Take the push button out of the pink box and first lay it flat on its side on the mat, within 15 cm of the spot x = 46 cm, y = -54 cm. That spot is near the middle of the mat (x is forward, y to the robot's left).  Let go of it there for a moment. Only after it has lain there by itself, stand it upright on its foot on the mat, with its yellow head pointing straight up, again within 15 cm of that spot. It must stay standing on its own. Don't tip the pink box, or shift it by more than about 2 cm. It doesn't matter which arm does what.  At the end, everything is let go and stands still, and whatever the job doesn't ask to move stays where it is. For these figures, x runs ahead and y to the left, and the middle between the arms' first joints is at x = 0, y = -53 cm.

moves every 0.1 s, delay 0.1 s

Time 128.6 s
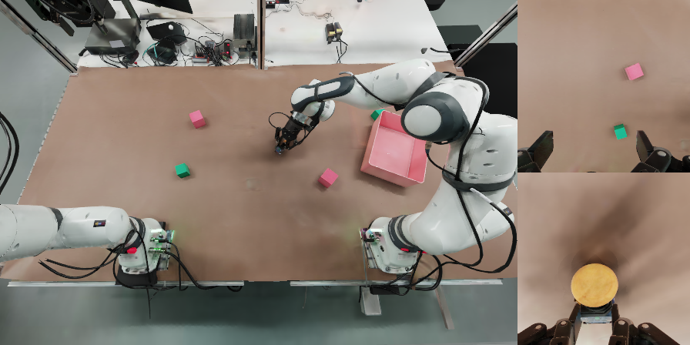C569 R523729366456576452573499431032e609599329 L381599388498600505600501508085e376562271

R500498502500500501468
hold
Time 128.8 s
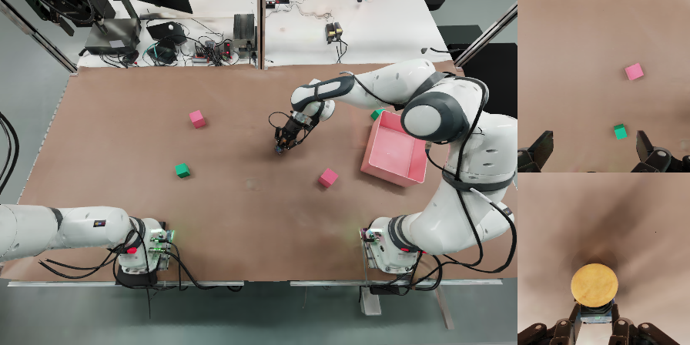C569 R523729366455576452573500431032e609599329 L381599388498600505600501508085e376562271

hold
hold
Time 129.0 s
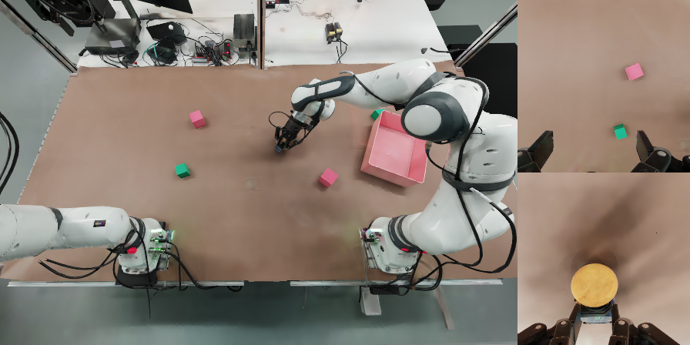C569 R523729366455576453573500431032e610599329 L381599388498600505600501508085e376562271

hold
hold
